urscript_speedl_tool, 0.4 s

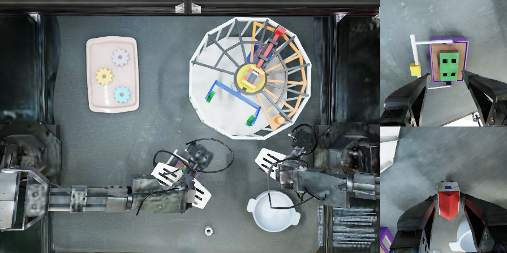R 239 851 -138, -2 100 0, 85 1 -52, 30. L -21 810 -170, 2 100 0, 85 -2 -53, 49. Camera 897, 1 100 -3, 100 -1 0

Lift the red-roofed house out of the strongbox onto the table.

speedl(in_tool([0.000, -0.001, -0.001, 0.00, 0.00, 0.00]), a=5) # right
rq_move(174) # right
speedl(in_tool([0.000, 0.002, -0.002, 0.00, 0.00, 0.00]), a=5) # left
rq_move(57) # left
